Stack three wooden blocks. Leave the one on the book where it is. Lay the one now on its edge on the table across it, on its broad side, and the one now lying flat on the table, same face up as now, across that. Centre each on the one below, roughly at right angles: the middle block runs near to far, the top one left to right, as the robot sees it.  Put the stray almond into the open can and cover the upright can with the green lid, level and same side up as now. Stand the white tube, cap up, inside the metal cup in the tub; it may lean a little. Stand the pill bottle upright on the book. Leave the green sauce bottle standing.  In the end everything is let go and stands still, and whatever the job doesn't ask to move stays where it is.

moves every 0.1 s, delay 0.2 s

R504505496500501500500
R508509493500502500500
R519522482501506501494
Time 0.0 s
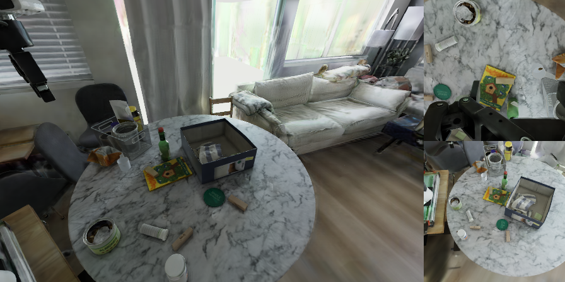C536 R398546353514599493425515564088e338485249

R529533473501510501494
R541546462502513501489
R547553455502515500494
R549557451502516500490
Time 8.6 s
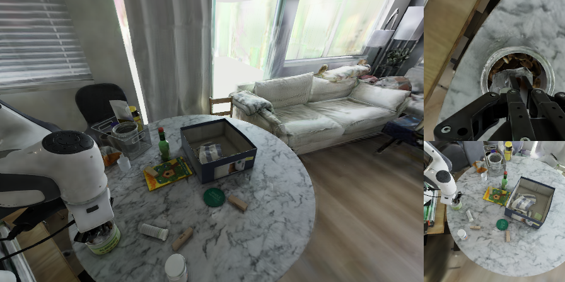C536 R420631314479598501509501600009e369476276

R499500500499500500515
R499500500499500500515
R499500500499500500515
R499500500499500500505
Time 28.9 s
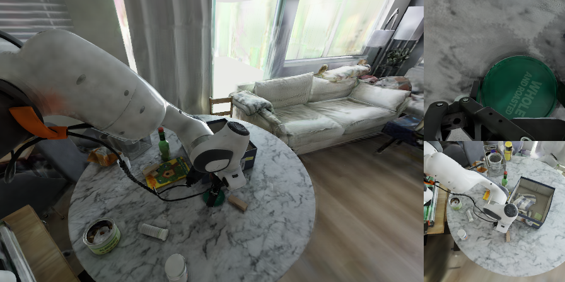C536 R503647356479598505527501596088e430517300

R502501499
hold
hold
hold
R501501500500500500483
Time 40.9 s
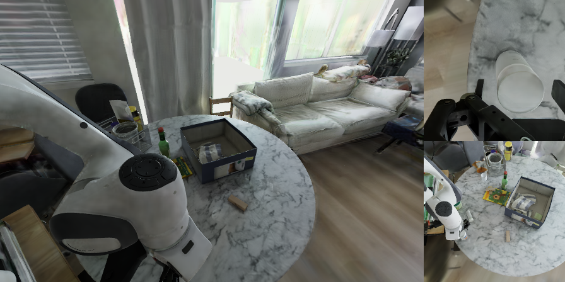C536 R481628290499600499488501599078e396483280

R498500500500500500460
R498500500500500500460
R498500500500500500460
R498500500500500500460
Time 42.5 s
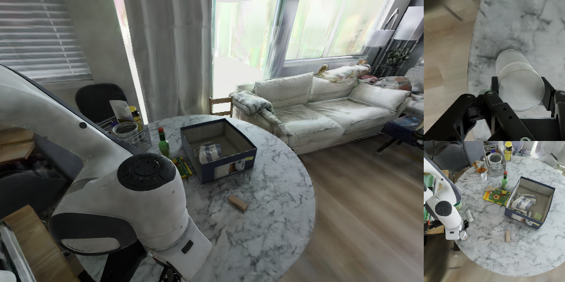C536 R481628290500600499488501599050e395483280

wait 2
R500496501
R500491502
R497479514
R495468526
R490458548
R486452566
R483455579
R481460586
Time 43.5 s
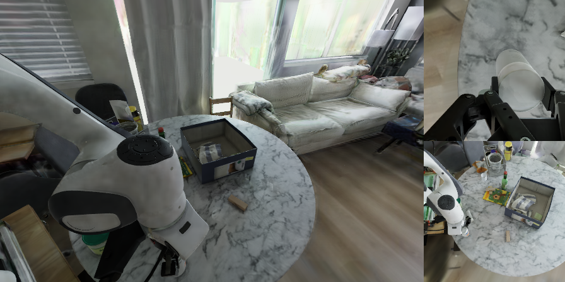C536 R479622298500600498487502599050e390481282

R481472588
R483481589
R485489590
R487494591
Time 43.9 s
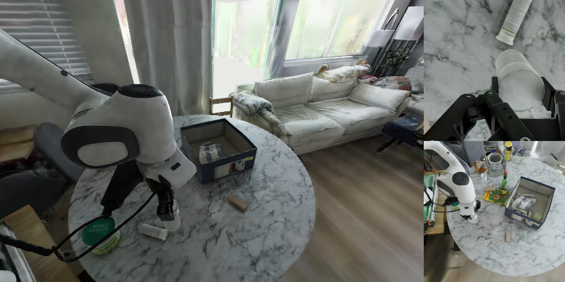C536 R473612323502600498487502599050e382479287

R489498592
R491502593
R492506594500501503490
R492509595500501503490
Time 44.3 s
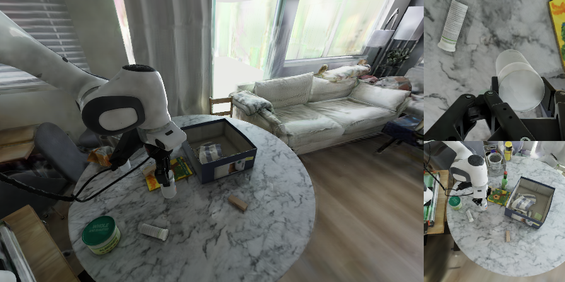C536 R465610350502600499487501599050e383480291

R495516587500501503490
R497521579500501503490
R502528557500501503490
R506532539499501503490
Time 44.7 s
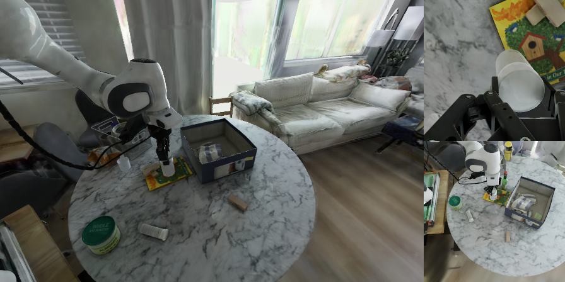C536 R460611373503600499487501599050e390483297

R510530522
R513525513
R513517509
R512509508
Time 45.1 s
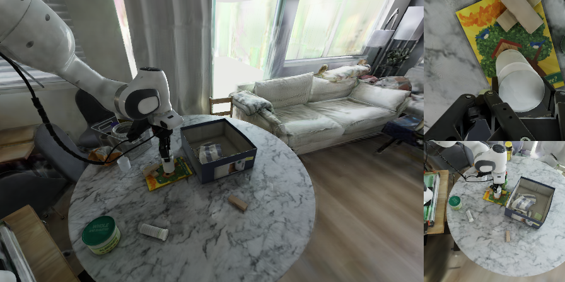C536 R457621386500600498488502599050e400490304

R511503508
R510500509
R510499508
R509499508
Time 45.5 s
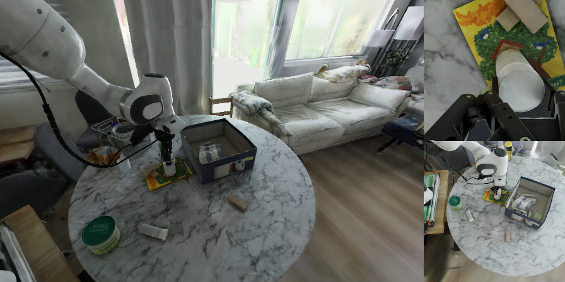C536 R458625386499600497488502599050e403492306

R508500506
R506501504
R503502502
hold
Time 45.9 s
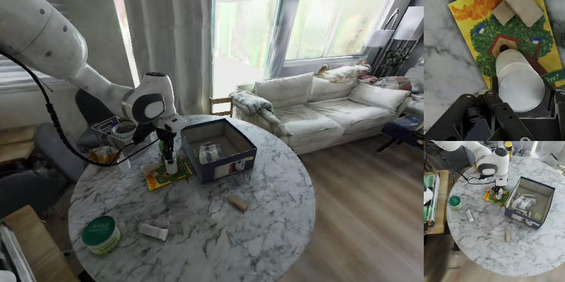C536 R460624387500600498488502599050e403493306

hold
R498499499
R499498498
R499498498
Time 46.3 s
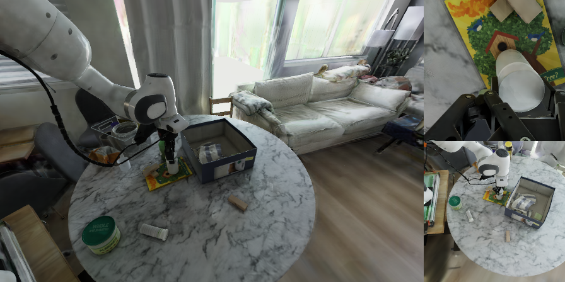C536 R460625388500600499488501599050e405494307

R499498498
R499498498
R499498498
R499498498
R499498498
R499498498
R500498499
R500498499
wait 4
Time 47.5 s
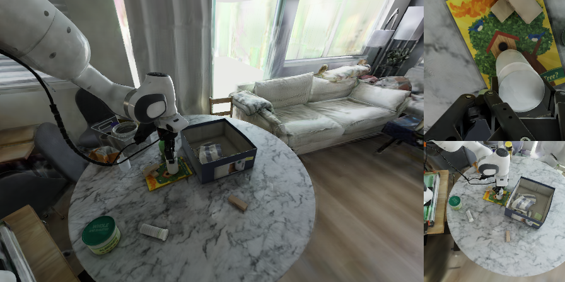C536 R460624388500600498488502599050e404493306

hold
R499501499501500500523
R499501499501500500523
R499501499501500500523
R499501500501500500515
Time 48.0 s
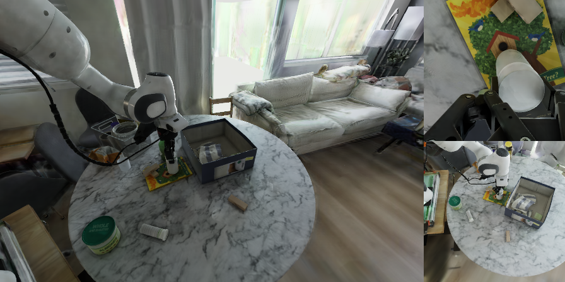C536 R460624388500600498488502599050e404493306

R499501500501500500505
hold
hold
hold
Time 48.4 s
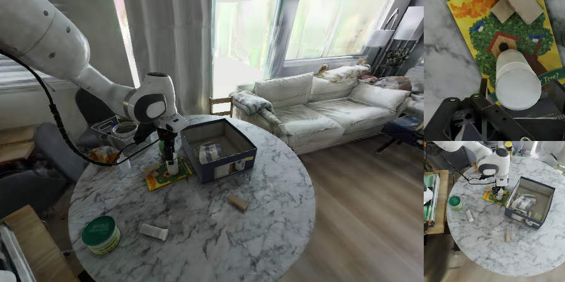C536 R460624388500600498488502599072e404493306

R500499500
R500497500
R499489499
R498482498
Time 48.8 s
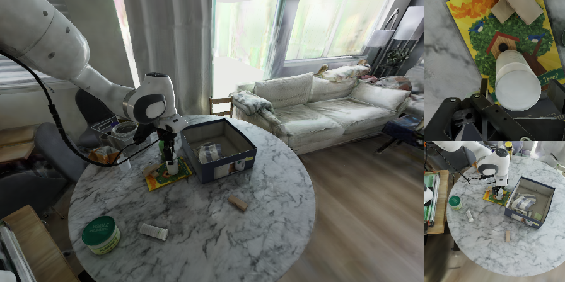C536 R460624388500600499488501599072e404493306

R500468497500502501500
R501457495499504501500
R514455486499509502500
R528458480499513502500
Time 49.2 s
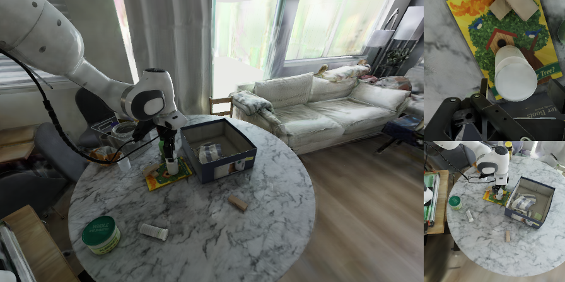C536 R461621388501600500490500599072e402492305

R549473470499517502495
R565489463499520502495
R574501460499521503494
R578508460499522504500
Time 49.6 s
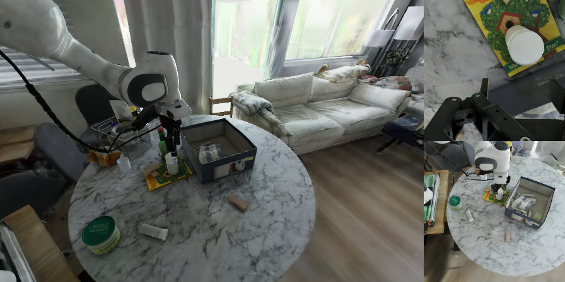C536 R470607381502600500504500600069e398488301

R580513464500522504495
R581515467500523504500
R580521469500523504495
R579526470500523504500
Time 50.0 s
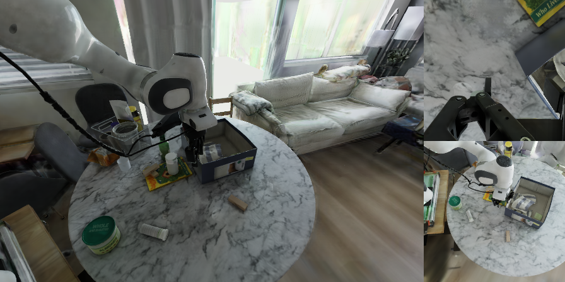C536 R493607365503600499526500597062e405491298

R575538473500523504500
R571548475501522504500
R556558484501520504500
R543565491500517504500
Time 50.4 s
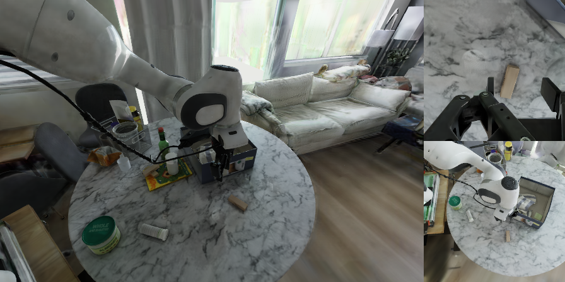C536 R515612352502600499547500588058e416500298

R527562500500512503500
R517556507500508502500
R511542510500505501500
R508530510
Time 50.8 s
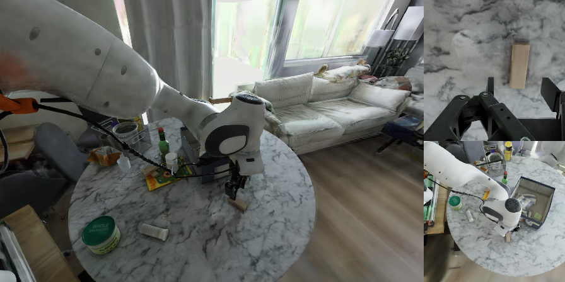C536 R526628346500600499561501579058e427512299

R506518509
R506511507
R505508506
R505507505
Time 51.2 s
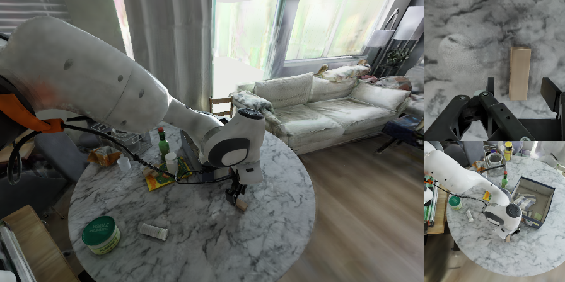C536 R527636347499600499563501578058e430517300

R504508505
R503509505
R502509504
R501507503
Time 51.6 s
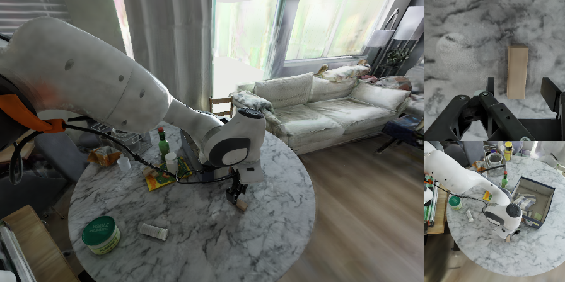C536 R528636347500600499563501578058e430518301

R501504501
hold
R499498499
R498497499
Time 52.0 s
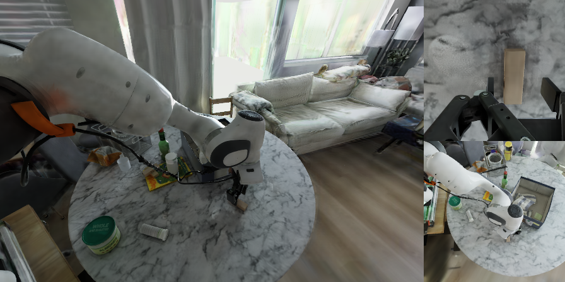C536 R528638349500600499563501577058e431520302

R498497499
R498498499
R498499499
R498499500
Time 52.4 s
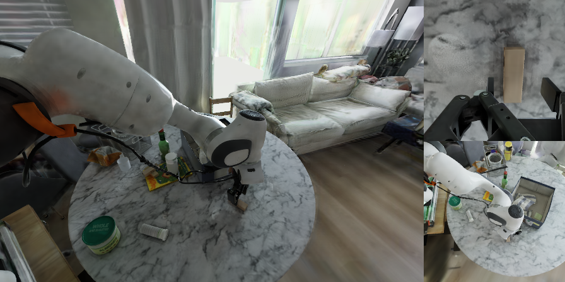C536 R529638349499600499564501577058e431520302

R498499500
R498499500
R498499500
R498501499
R498503499501499500500
R498509499501498500500
R499514499
R499518499
R501520499501497500500
R503517500501497499500
R505514500501497499500
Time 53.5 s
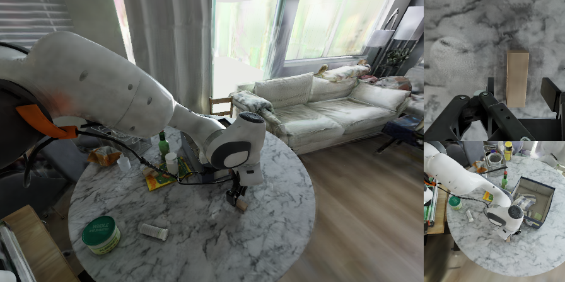C536 R527640348498600498564503577058e432521302

R506509501501497498500
R507506501501497498500
R508505501501498497500
R508505501501498497500
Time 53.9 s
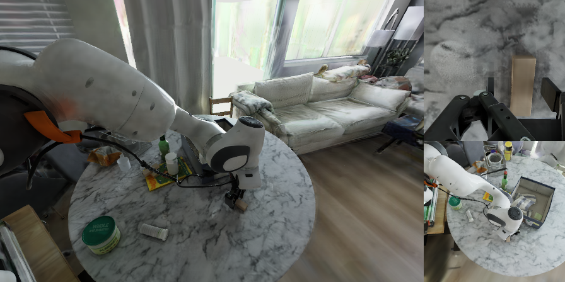C536 R526643348497600498563504577058e432522302

R508505501501498498460
R506505500501498498460
R505504500501498499460
R504503500501499499460
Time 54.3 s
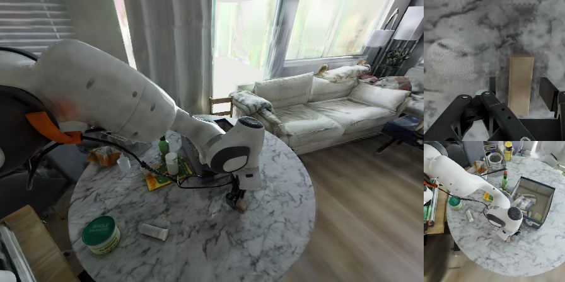C536 R527643348498600499562502578050e432522302

R502501500500500500466
R501500500500500500476
R500500500500500500477
R500500500500500500477
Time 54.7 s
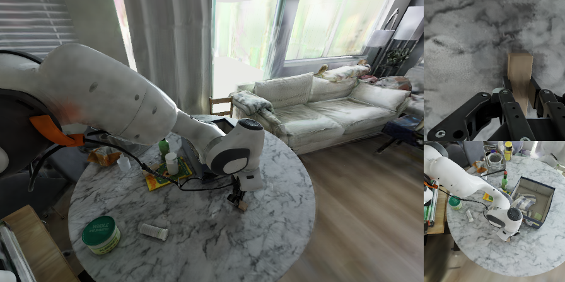C536 R528644348499600499561501579024e433523302

R499500500500500500477
hold
R499495500
R499491500
R492475502
R485459505
R470440510
R454426512
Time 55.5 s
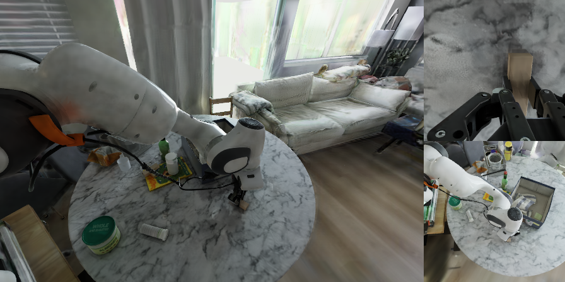C536 R529643349500600500561500579024e432522302

R440418513
R432415513498502503490
R426420513498502503490
R423427512498502503490
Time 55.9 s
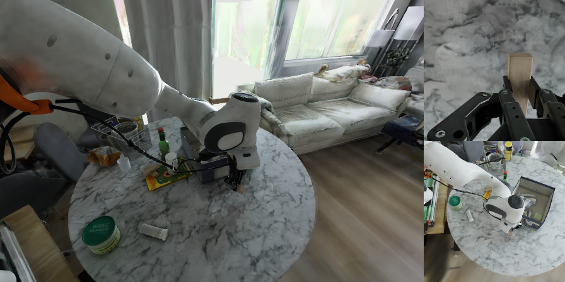C536 R523624355501600501559499580024e425511302

R416446514498503502490
R410462516498503502490
R403480518499503502490
R399491520499503502490
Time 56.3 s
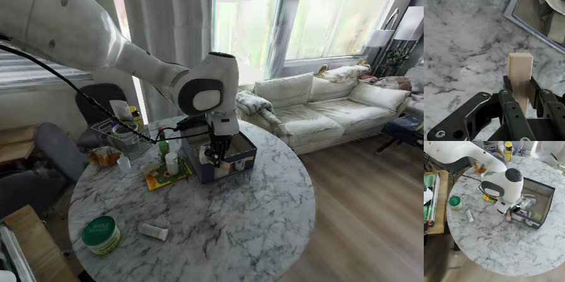C536 R506604362500600500558499581024e411496300

R399496521499503501490
R401498521499504500490
R404501521500504499490
R406504521500504499490
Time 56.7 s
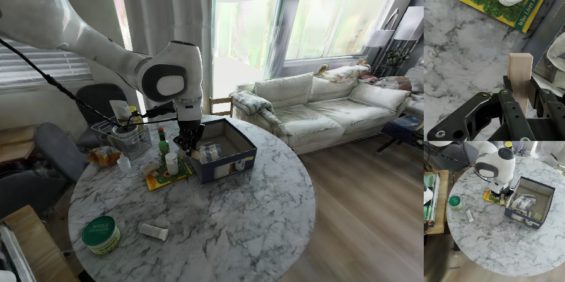C536 R480601372498600499558502582024e398487300

R409511519500504499490
R412517518500504499490
R426530514501504499490
R439541510501504499490
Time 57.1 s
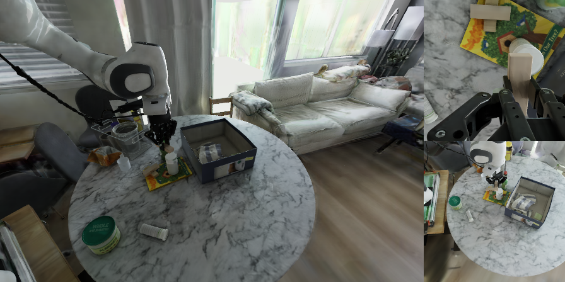C536 R454604382498600498558503582024e388483300

R462554502500504499490
R479563497500503499490
R492561496500503499490
R497555496
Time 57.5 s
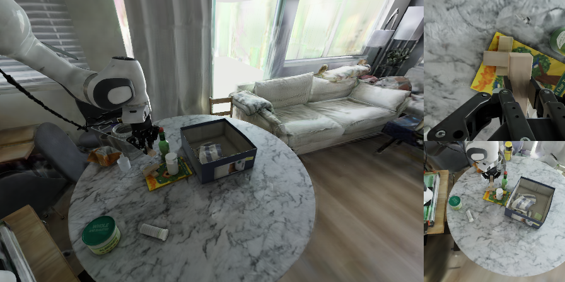C536 R437615387498600499558502581024e386483303

R499541497499503499490
R499528499
R498515500
R499507501
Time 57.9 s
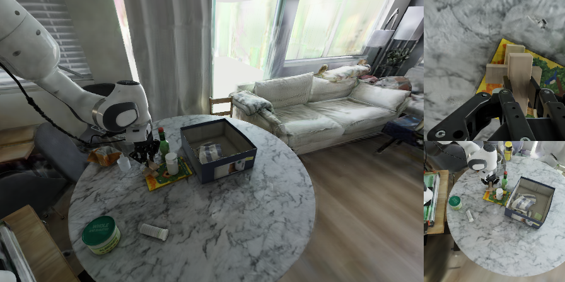C536 R436631385497600499558502581024e393488308

R500502501
hold
hold
hold
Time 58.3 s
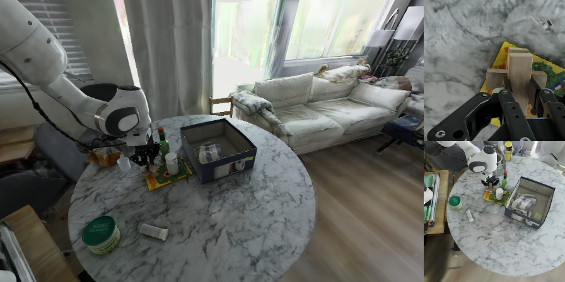C536 R435634386497600499558502581024e395490309

hold
hold
hold
hold
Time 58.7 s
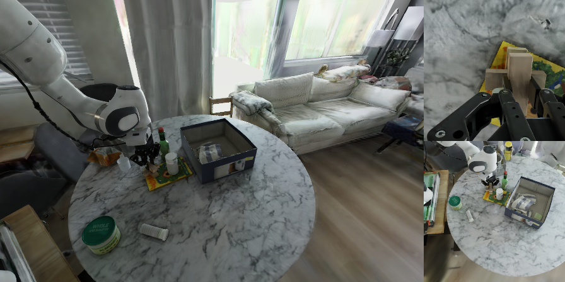C536 R435634386499600499560502580024e395490310

hold
hold
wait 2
R499500499500500500525
R499500499500500500525
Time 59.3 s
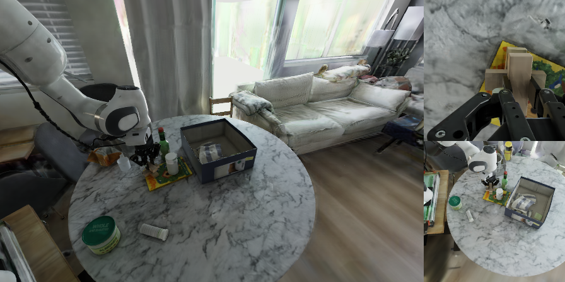C536 R435634386499600499560502580024e395490310

R499500499500500500525
R499500499500500500516
R499500499500500500506
hold
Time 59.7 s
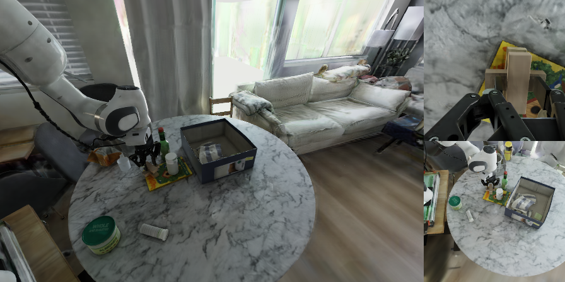C536 R435634386499600499560502580046e395490310

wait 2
R499498499
R499497499
R500489497501499501500
R500482496
R505468486504498505500
R509457475506496509500
R518447457510493516500
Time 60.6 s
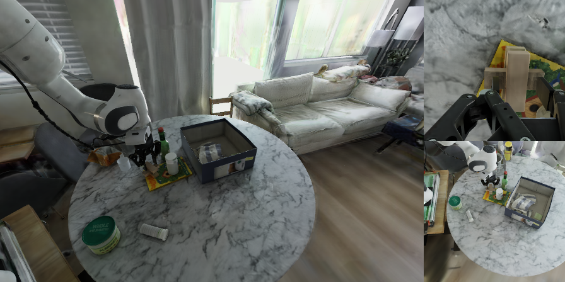C536 R436633386499600500560501580048e394489308

R525442444513490521500
R529447434515489524505
R531454432517488526505
R532468432518487528505
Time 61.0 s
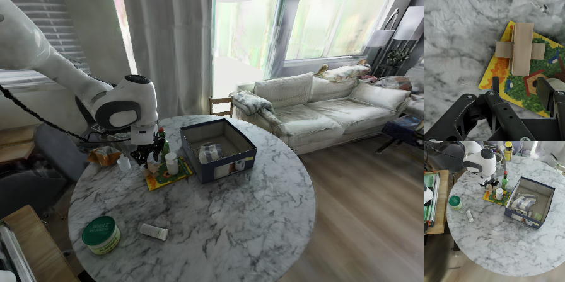C536 R442620375484598508557502582049e390484300

R535479435519487529500
R539490438520487530500
R543497441520488531500
R546508444520488532500
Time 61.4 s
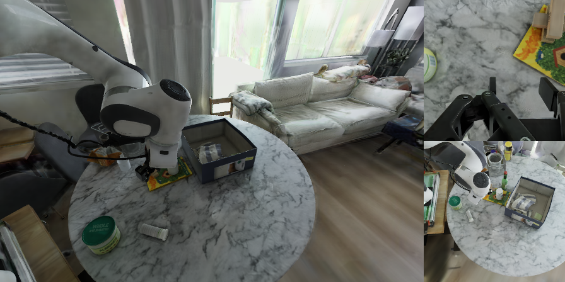C536 R452610349459590517547505588054e392483291

R549516444519488533500
R548529446517488533505
R547539449516488533505
R537548464515489529500
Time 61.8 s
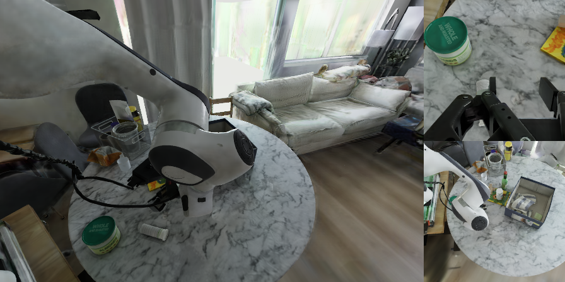C536 R462610328433570524537504593055e412494285

R527553477513491525500
R514548492510493518500
R504540501508495511500
R501524505507496506500
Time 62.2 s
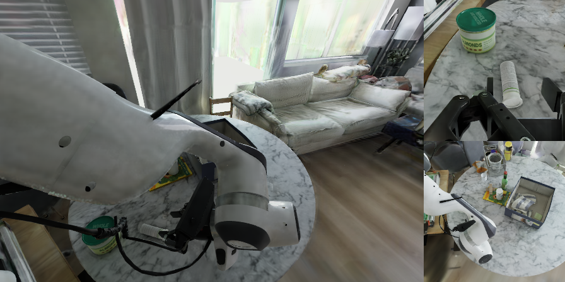C536 R469624315415547524529505596060e434518280

R500510506506496503500
R502499505505497501500
R503494503505497501500
R503493502505498501500
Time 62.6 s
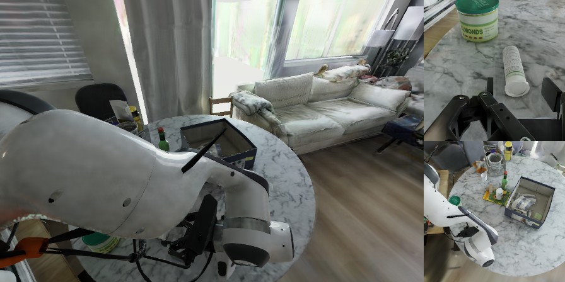C536 R468635315411540523527504596060e440531280

R502494501505498501500
R502495501505498501500
R501495501505498501500
R502496501504499501500
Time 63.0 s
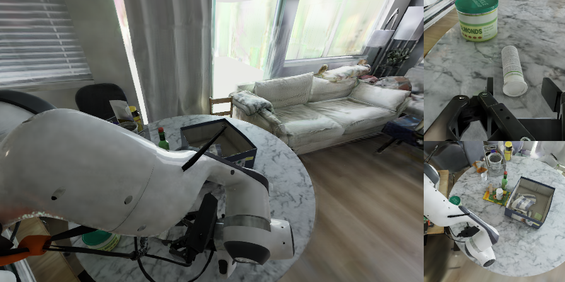C536 R469634316411540522526504596060e440532280

R502498501
hold
hold
hold
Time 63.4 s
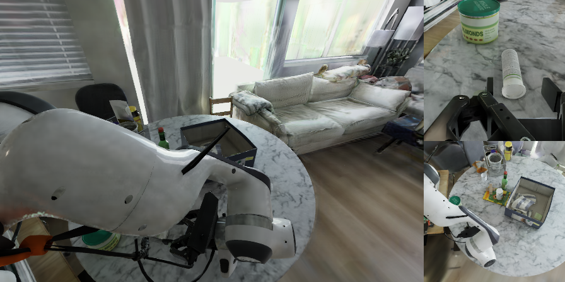C536 R469633316411539522524501597060e440532280

hold
hold
hold
hold
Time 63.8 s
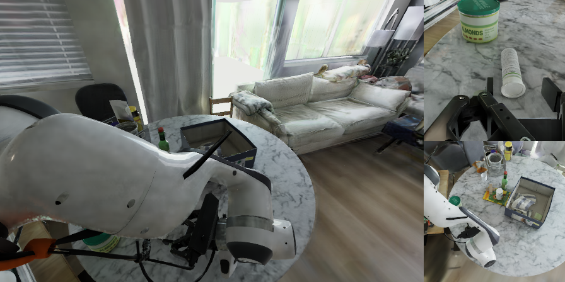C536 R469633316411539522524500597060e441533280

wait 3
R498501501
R496503502
R493508502
R489513503
R485518504
R484523505
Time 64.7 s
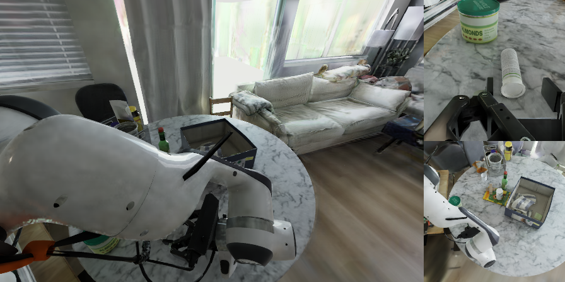C536 R469634316410538523525500597060e441533280

R485522505
R486520504
R490516503
R493512503
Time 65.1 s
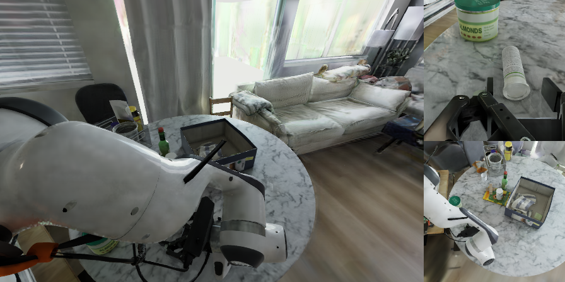C536 R465638317410537523525501597060e441534280

R495509502
R497507502
R497506502
R497506502
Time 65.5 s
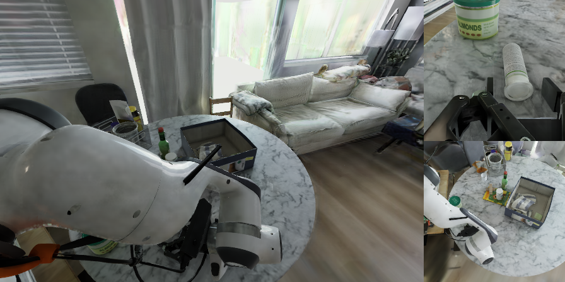C536 R463640317410537523525501597060e441534280

R497506502500500498460
R497504501500500498460
R498502501500500499460
R499499500499500499460
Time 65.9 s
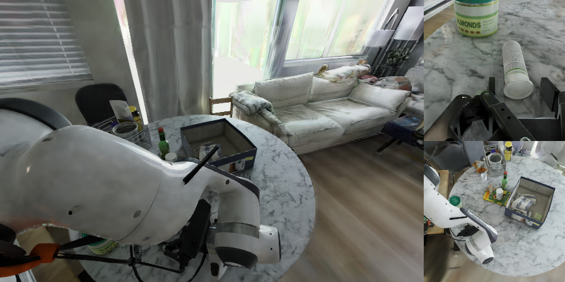C536 R463641318410538523525500597051e441534280

R500497499499500499465
R500497499499500499467
R500498499500500500467
R500498499500500500467
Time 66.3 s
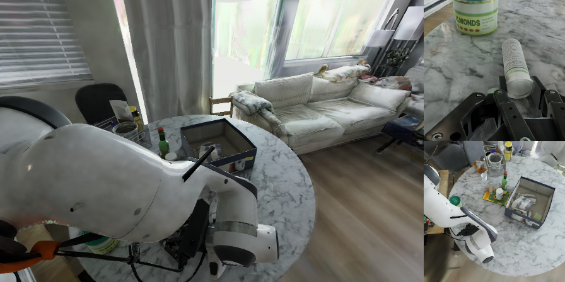C536 R463642318411538523525500597033e441534280

hold
hold
hold
hold
